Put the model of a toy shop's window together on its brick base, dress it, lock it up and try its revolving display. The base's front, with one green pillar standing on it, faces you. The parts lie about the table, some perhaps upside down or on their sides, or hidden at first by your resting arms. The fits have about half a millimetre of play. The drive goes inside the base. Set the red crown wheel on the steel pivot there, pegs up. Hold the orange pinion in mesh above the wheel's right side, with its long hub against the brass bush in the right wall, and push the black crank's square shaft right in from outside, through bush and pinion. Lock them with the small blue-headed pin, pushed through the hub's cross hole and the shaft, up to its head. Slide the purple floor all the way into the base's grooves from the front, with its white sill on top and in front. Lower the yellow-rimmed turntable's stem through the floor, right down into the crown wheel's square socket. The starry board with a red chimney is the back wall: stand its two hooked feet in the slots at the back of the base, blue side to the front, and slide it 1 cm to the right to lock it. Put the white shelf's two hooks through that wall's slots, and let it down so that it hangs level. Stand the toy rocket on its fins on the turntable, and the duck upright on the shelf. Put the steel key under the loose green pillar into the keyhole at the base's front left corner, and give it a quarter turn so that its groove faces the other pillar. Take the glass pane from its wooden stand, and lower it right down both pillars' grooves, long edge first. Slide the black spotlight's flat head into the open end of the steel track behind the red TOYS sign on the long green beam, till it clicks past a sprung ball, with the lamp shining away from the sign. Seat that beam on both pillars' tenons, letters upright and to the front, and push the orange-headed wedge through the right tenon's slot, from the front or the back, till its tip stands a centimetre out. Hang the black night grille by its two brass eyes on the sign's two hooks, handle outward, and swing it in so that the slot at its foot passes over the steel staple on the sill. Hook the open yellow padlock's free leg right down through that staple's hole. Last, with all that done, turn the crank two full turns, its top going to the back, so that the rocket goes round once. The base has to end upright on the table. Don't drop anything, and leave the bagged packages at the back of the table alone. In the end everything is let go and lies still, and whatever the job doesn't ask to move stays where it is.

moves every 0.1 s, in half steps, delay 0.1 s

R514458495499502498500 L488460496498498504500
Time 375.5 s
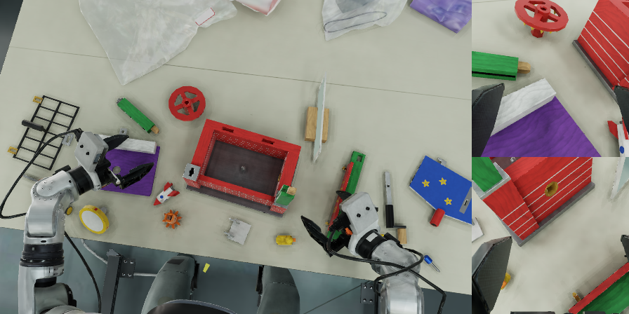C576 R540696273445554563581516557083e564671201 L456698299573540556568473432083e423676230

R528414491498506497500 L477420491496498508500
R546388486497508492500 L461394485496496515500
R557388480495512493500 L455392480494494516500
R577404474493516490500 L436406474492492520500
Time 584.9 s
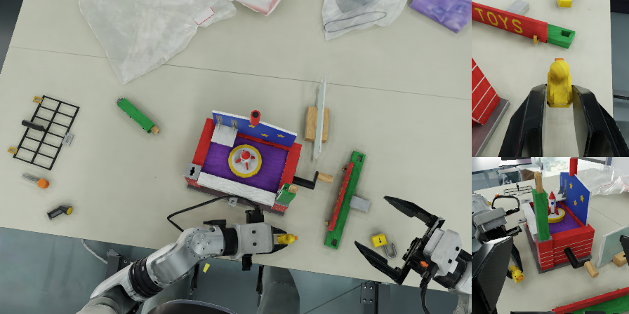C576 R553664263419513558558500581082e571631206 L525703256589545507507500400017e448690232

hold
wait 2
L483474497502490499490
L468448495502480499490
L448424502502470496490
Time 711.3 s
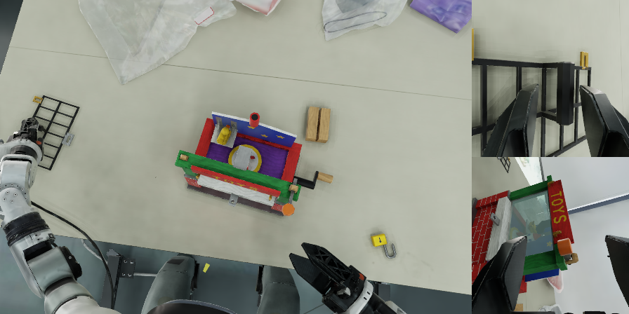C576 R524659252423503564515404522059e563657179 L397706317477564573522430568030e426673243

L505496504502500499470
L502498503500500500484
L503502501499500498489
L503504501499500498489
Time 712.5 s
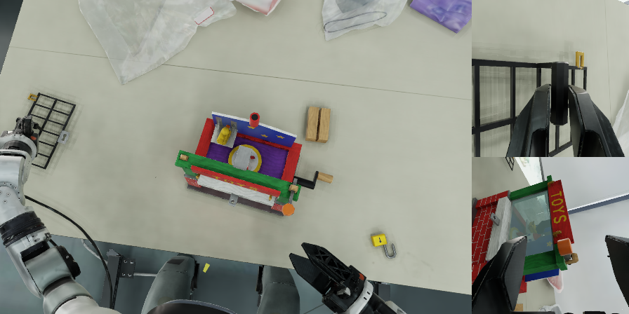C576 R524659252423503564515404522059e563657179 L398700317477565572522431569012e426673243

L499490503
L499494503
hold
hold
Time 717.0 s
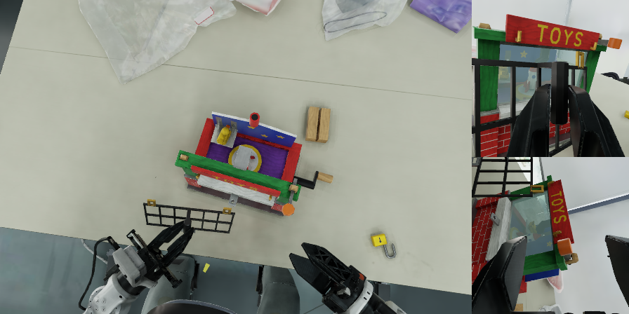C576 R524659252423503564515404522059e563657179 L486671261573481566564484425012e425671195

L556490500497520488490
L537496501493512490490
L530496501494510492490
L526500502494508495490
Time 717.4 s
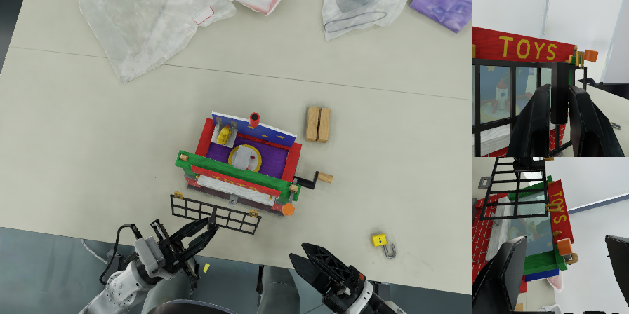C576 R524659252423503564515404522059e563657179 L495668262579476556553482417012e426677204

L527496504495508493490
L521498503495506493490
L516500501495504496490
L509504506495502496490
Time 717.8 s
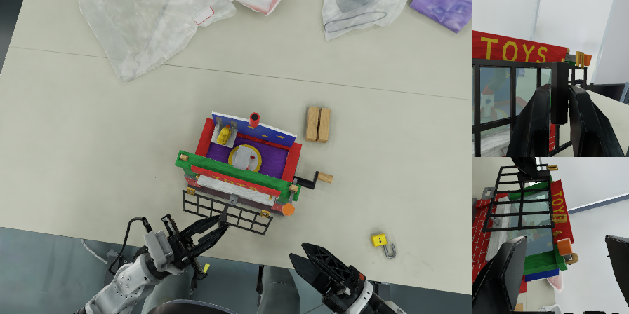C576 R524659252423503564515404522059e563657179 L499667262582475551548481414012e428680208

L507506510
L505506514
L505508514
L503506508
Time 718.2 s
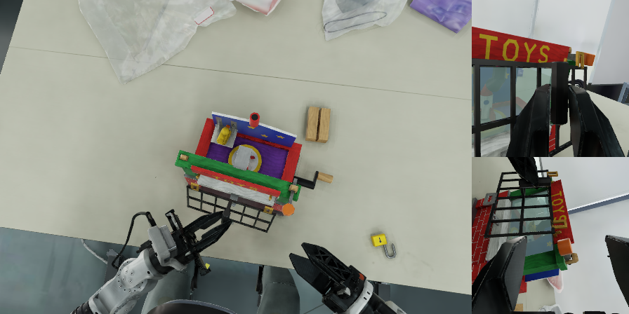C576 R524659252423503564515404522059e563657179 L500667264582474551547480414012e429682210

L501504504
hold
hold
hold
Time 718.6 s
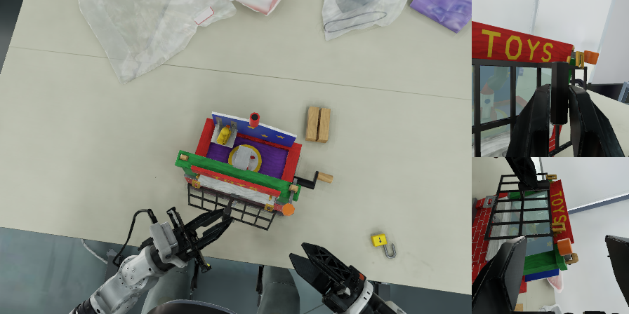C576 R524659252423503564515404522059e563657179 L500668265582475551547480414012e429682210

L498500501
L499502503496496498490
L499504506
L501504509
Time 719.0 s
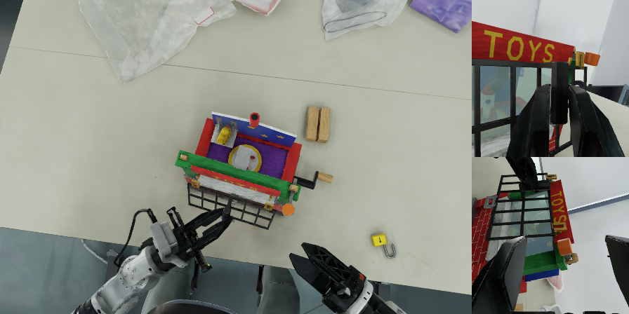C576 R524659252423503564515404522059e563657179 L500668266581474552548478415012e429682210

L502504506
L501502504
hold
hold
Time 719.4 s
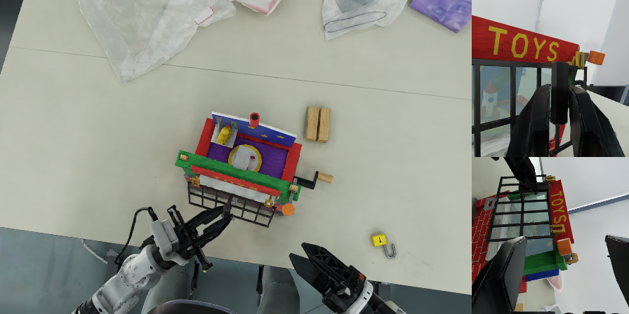C576 R524659252423503564515404522059e563657179 L500669266581475553548478415012e430683211

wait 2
L501498502
hold
L502500503
L502502506
L503502508
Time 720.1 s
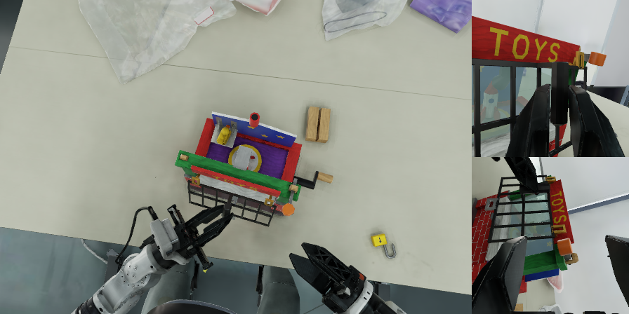C576 R524659252423503564515404522059e563657179 L501668267581474553548478415012e430683211

L503504508
L502504511
L503506512
L501504509
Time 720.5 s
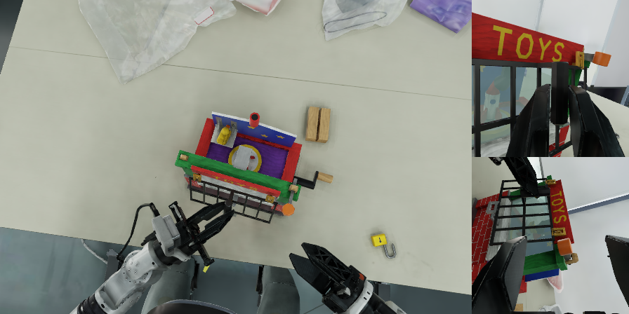C576 R524659252423503564515404522059e563657179 L501669268581474553548478415012e431684212

L501502504
hold
hold
L501504502
L500510500
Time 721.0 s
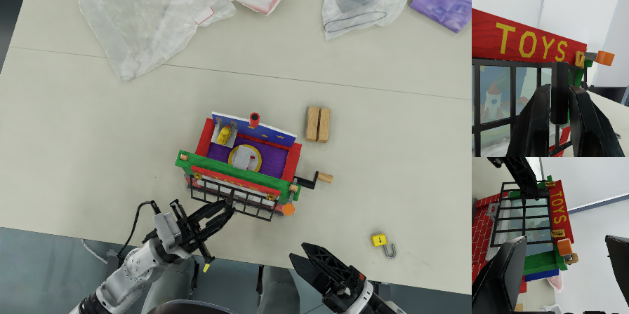C576 R524659252423503564515404522059e563657179 L501669269581475553548477415012e431684213

L501512502507500500490
L501512502512498499490
L502512503524498496490
L503512505530500494490
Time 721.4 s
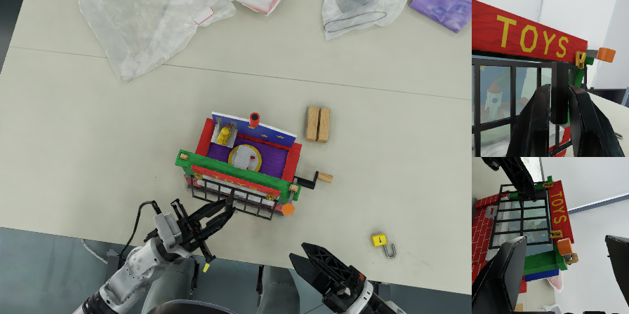C576 R524659252423503564515404522059e563657179 L501671269580470552548481414012e434685213

L503510508536500492490
L503510508536500492490
L500500500500500500490
L500500500500500500490
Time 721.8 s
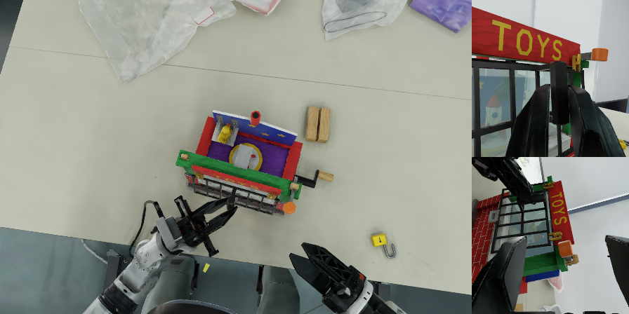C576 R524659252423503564515404522059e563657179 L502672270578457545546492412012e438688214

L501494494
L502496496507502495490
L501496497
L502496496
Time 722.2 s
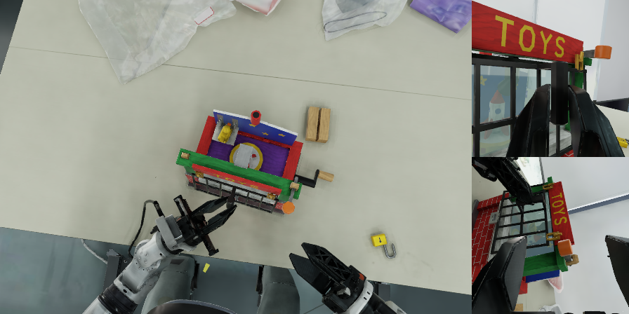C576 R524659252423503564515404522059e563657179 L502672271578458546547491412012e438688214

L502496496
L501496497
L502496499506500498490
L502498499508500497490
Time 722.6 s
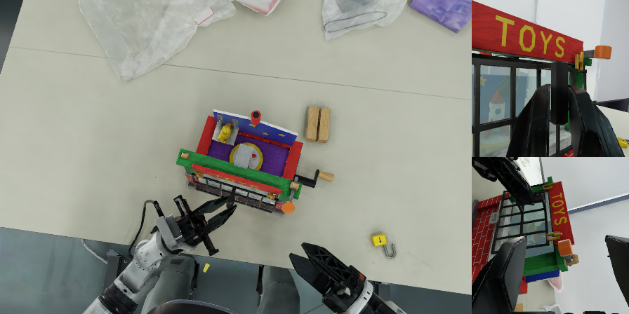C576 R524659252423503564515404522059e563657179 L502672271578458546547491412012e438688215

L502498499511500498490
L500500500511500498490
L501500502511500498490
L501500502511500498490
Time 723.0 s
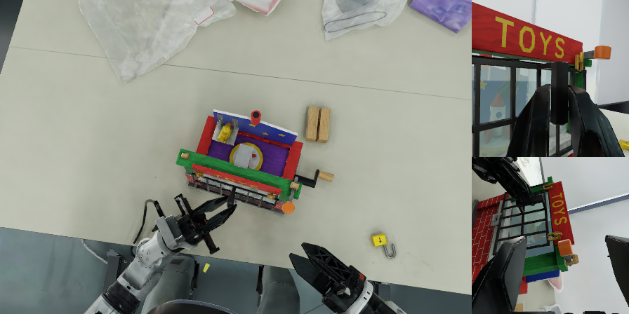C576 R524659252423503564515404522059e563657179 L502672271577454544547494412012e439689215

L501500502511500498490
L501500502512498499490
L501500502512498499490
L500500500507500500490
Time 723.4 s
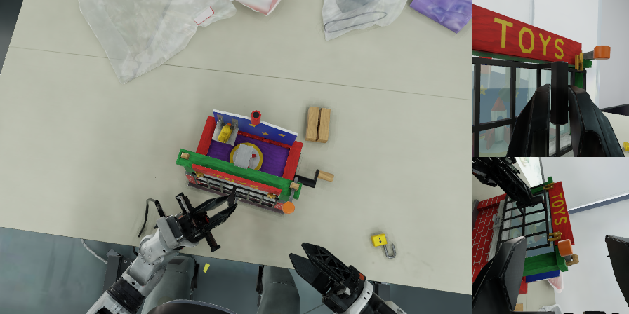C576 R524659252423503564515404522059e563657179 L502672271577451542547498412012e441689217

hold
hold
hold
L502498499503500501514
L501496497504500499512
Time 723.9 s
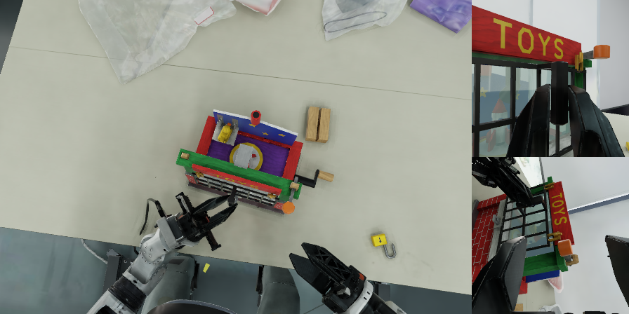C576 R524659252423503564515404522059e563657179 L502672271577450540547500411013e442690217

L500496500502500499510
L501504502
L501506504
L501506504
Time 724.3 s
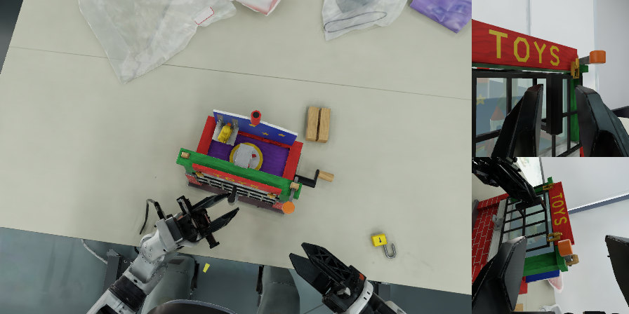C576 R524659252423503564515404522059e563657179 L502671271576448539546502411023e442690217

L501506504
L501506504
L501504502
hold
hold
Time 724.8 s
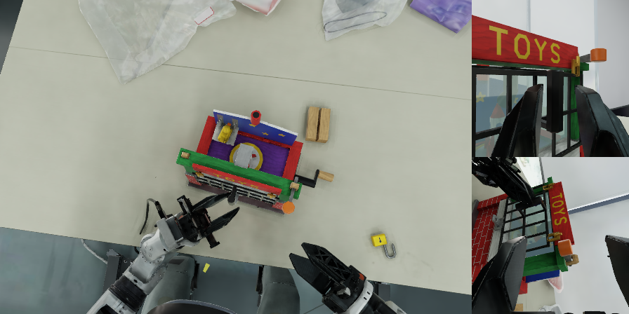C576 R524659252423503564515404522059e563657179 L502671271576449539546501411023e442690217

hold
hold
R529508504498510511475 L491500497
R560514510497520521475 L481500494
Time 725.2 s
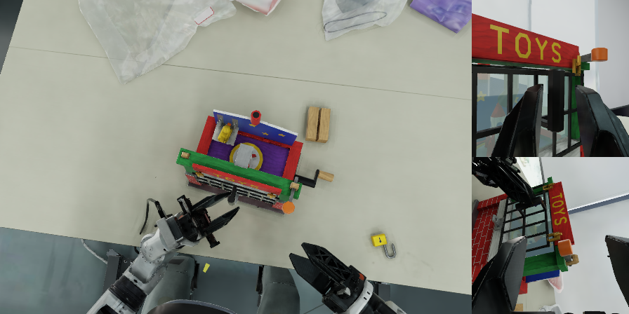C576 R524660252423502564515404522055e562657179 L502672271577449540546501411023e441690217

R559514508497520521485 L481496494
R562514509497522521500 L474490494
R567514510497524524500 L470490491
R554512509497520521500 L474492494
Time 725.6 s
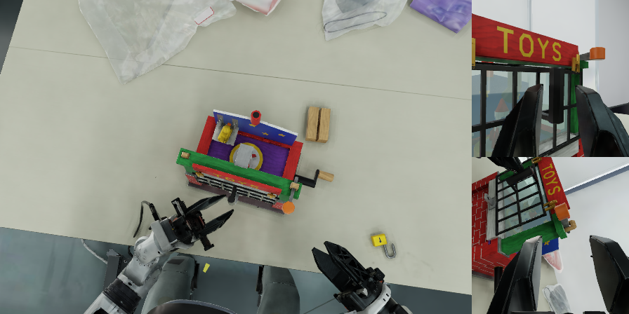C576 R536663254434494575532407520035e560659178 L499672269577450540546501411023e439688216

R556514508497522524500 L470490491
R563514508496526527500 L460490488502500499500
R576520511497532531500 L455500487501502512500
R576520511497532531500 L456506489502504521500
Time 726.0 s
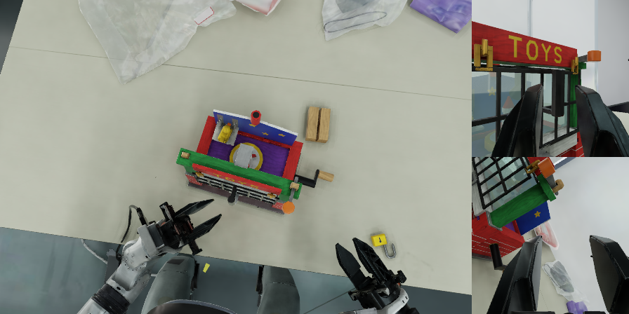C576 R547666255448488585548414517035e559662178 L493672267578452540546501411023e433685213

R572522509497534534500 L456514489501506530500
R569522509495534532500 L453518488500508536500
R566522508495534532500 L452520489502508538537
R564522509495534532500 L450520491502508538537
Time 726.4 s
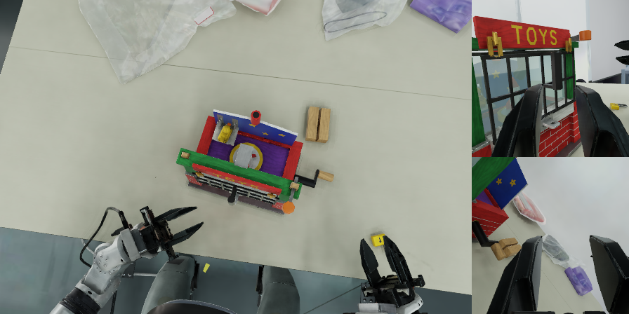C576 R559670257469482593565425507035e557665177 L485677264589471535539511409036e424677212

R559524508495534532500 L448520492502506538524
R553524507495534532500 L448520492502506538506
R548524506495534532500 L449518493502506538500
R543524507495534532500 L449518493502508538500
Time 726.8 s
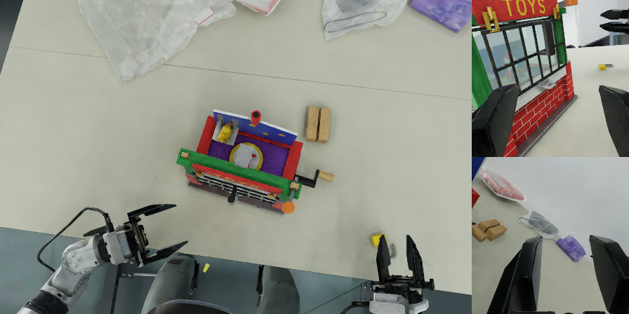C576 R569674258493480598579439494035e554667177 L477682262595493530530518406060e417668212

R539524505495534532500 L464508498504504524500
R535526505495534532500 L482498505505500511500
R529524504494532531500 L491494508
R527526504494532531500 L493498507
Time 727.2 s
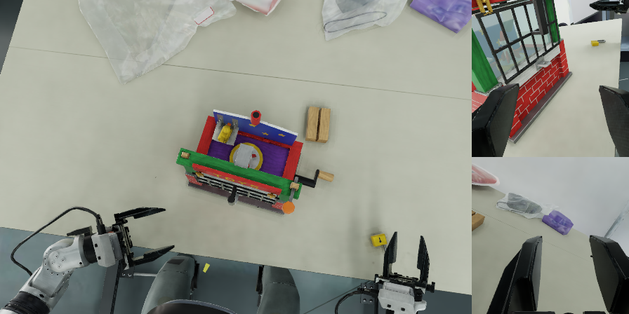C576 R575678259517483597586455477035e551669175 L473683261596503527526522406060e414663212

R521524503494532531500e474516494 L493498505
R517526500495532532500e473518496 L493498505
R511524502494532531500 L495498503
R507522503494530531500 L497498502
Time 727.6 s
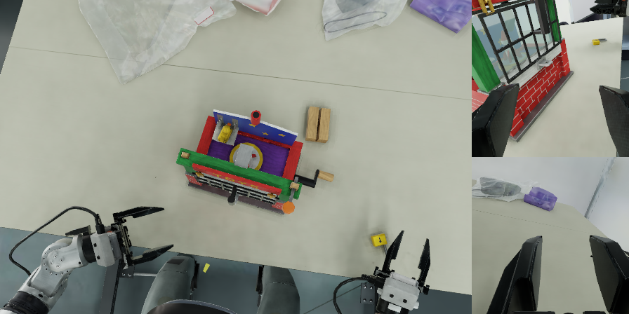C576 R579682258536490593587468463035e547672175 L473683261596503528526522406060e414663212

R501524502494532531500
R498524501494532531500
R493524500494530531500
R489524498494530531500
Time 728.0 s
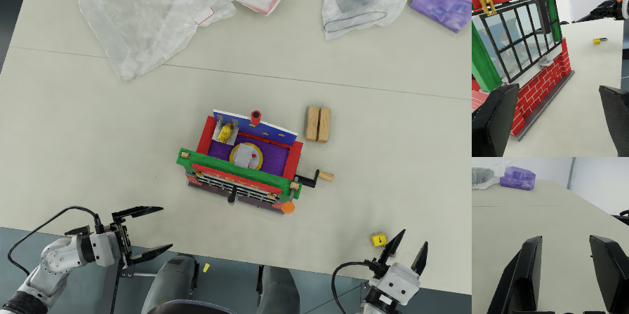C576 R581687258555502583582483446035e544675176 L473683261596504528526523406060e414663212

R483524497496530529500
R479524497496530529500
R474522498496530529500
R472522498494530531500
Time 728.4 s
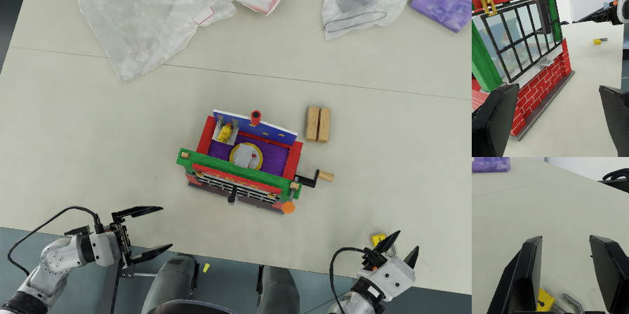C576 R579692257569516570572497430035e540679179 L472683261596503528526523406060e414663212

R466522497494530531500
R464522493494530531500
R461520493495528528500
R462518494496524522500
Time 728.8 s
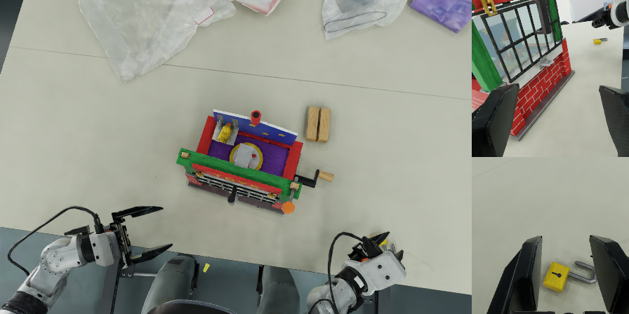C576 R574697256578534552553508416035e534685186 L472683261596503528526523406060e414663212

R466512497498518518500
R473508499497514514500
R477502501500510510500
R477502501500508510500
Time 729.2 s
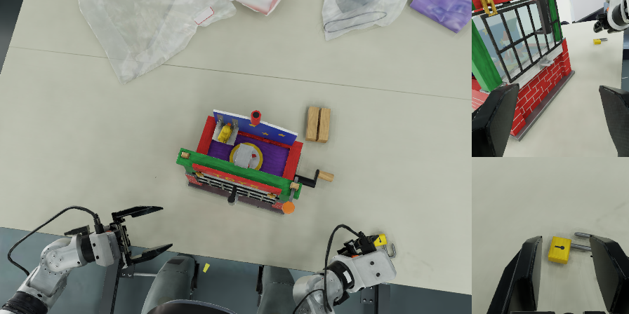C576 R570700254580543543543510410035e529687190 L472683261596503528526523406060e414663212

R477502501501508509500
R476500504501508509500
R476500504501508509500
R483498504501504504500
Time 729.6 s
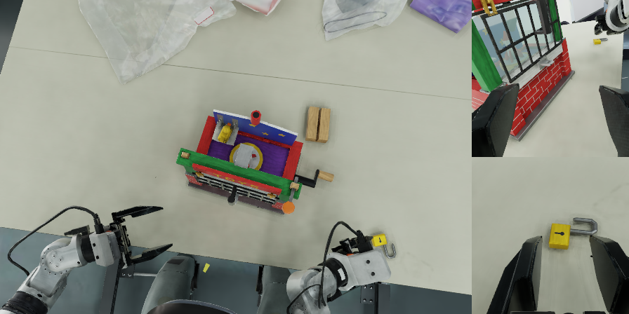C576 R567701254580549536535512407035e526688192 L472683261596503528526523406060e414663212

R489496505
R493494507
R493494507
R493494507
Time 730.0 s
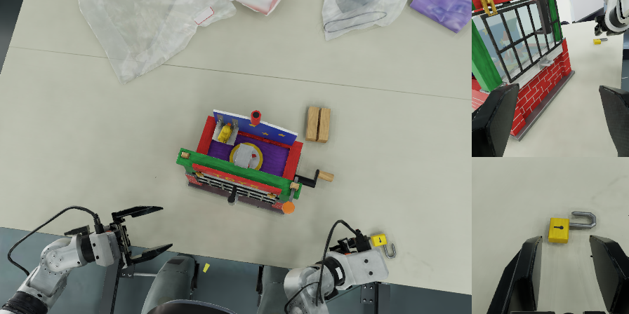C576 R567702253579550535534512407035e525689193 L472683261596503528526523406060e414663212

R493494507
R495494506
R497494502
R498496501
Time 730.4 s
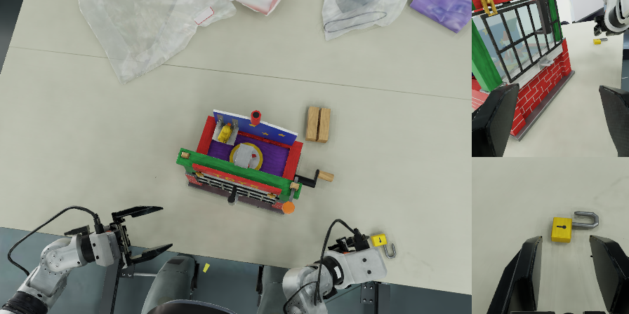C576 R566701254579549536535512407035e525689193 L472683261596503528526523406060e414663212

hold
hold
hold
R510520508500510500500
R520538515500522500500
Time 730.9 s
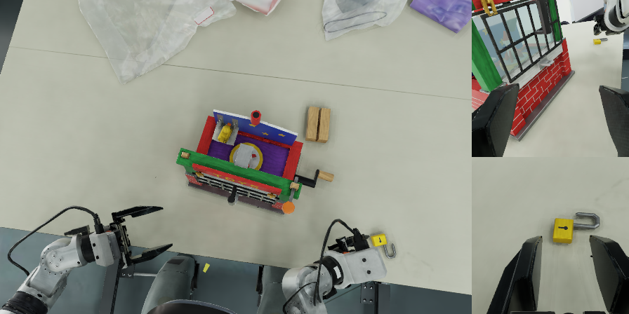C576 R566701254580549536534512407035e525689194 L472683261596503528526523406060e414663212

R518534512498518501500e493506532 Le501502502
R522530504497516499500
R523528506497512499500
R527526508500510500500
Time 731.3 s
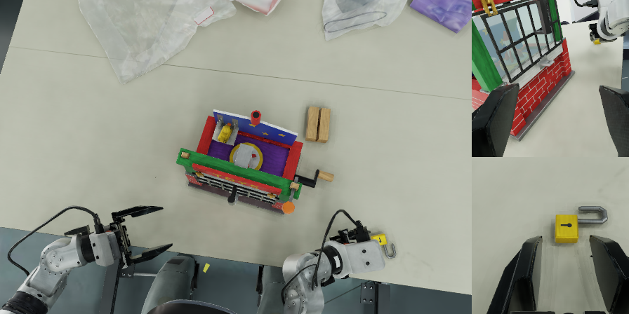C576 R568706257582549528525512404035e524690198 L472683261596503528526523406060e414663212

R525524505
R517514500
R508508502
R504502502
